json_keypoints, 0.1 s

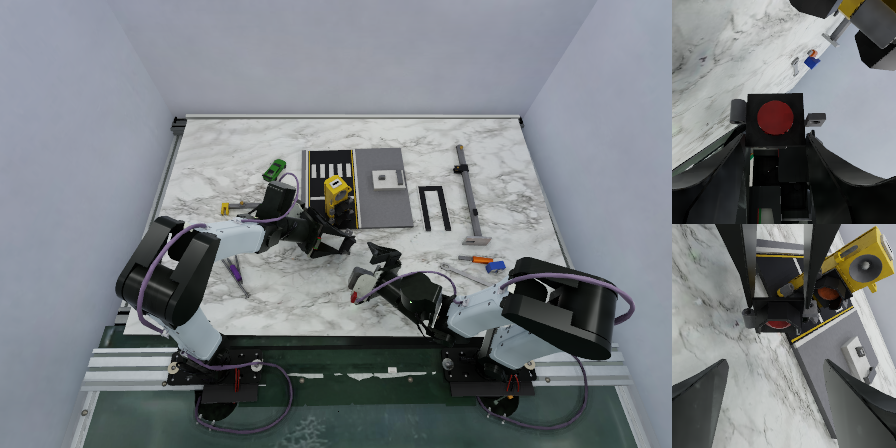R 228 -32 83, 71 68 -19, 57 -39 72, 70. L 271 26 78, 17 -80 -57, 59 -39 71, 43. Camera -108 40 840, 49 -1 -87, -1 -100 0
{"right": {"points": [143.6, -113.4, 106.0, 202.8, -14.3, 50.5, 254.0, -49.1, 115.3]}, "left": {"points": [250.3, 121.7, 147.1, 289.1, 13.3, 100.8, 251.9, 37.7, 55.7]}}

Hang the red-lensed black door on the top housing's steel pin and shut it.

{"right": {"points": [145.2, -112.9, 106.2, 204.5, -13.5, 51.2, 255.7, -48.7, 116.0]}, "left": {"points": [250.3, 121.7, 147.1, 276.4, 21.7, 85.3, 264.6, 29.4, 71.1]}}
